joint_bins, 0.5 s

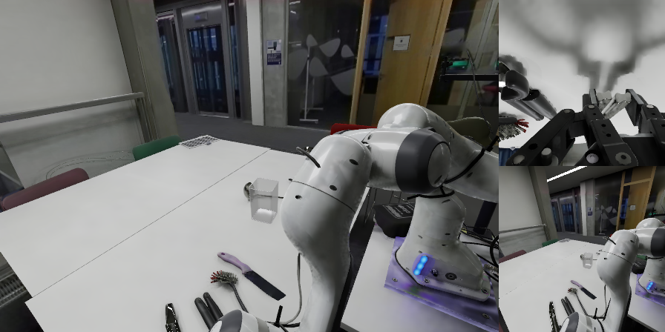R joints 59 58 14 -78 -68 114 133, 403 604 34, 68 -25 -69, 38 92 4, 33. Camera 90 750 657, 54 -73 -41, -81 -58 -5

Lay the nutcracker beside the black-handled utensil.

129 129 127 129 129 128 129 0
